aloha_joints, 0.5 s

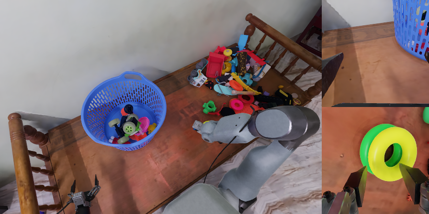R joints -80 -66 17 136 126 -26 21, 313 -415 85, 21 -40 -89, 43 -78 45, 45. L joints 98 -63 -73 -135 -39 36 26, 420 324 170, 93 -27 -26, -28 -96 0, 101. Camera 120 57 1081, 43 -26 -86, -52 -86 0
[1.709, -1.095, -1.266, -2.358, -0.673, 0.627, 0.462, 1.00, -1.396, -1.159, 0.289, 2.370, 2.207, -0.448, 0.365, 0.45]

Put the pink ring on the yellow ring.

[1.709, -1.095, -1.266, -2.358, -0.673, 0.627, 0.462, 1.00, -1.272, -1.077, -0.096, 2.032, 1.467, -0.290, -0.391, 0.49]
